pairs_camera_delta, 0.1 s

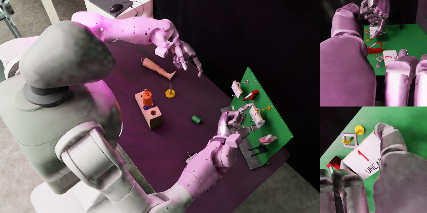R 367 28 999, 84 -47 -26, 31 82 -48, 62, tips -56 -61 201, -54 -138 201, -26 -78 97, -6 -81 91, 13 -87 80. L 128 -144 1124, 9 94 -34, 65 21 73, 83, tips -61 52 195, -65 151 194, -28 80 95, -8 83 91, 11 89 81. Camera 1156, 0 -51 -86

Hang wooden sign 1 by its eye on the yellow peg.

R: position x=+2 y=-1 z=+1 rotation rx=+0.0 ry=-0.1 rz=-0.2 grip=-42 index index_x=+0 index_y=+0 index_z=+0 | L: position x=+0 y=+0 z=+0 grip=+2 thumb thumb_x=+0 thumb_y=+0 thumb_z=+0 index index_x=+0 index_y=+0 index_z=+0
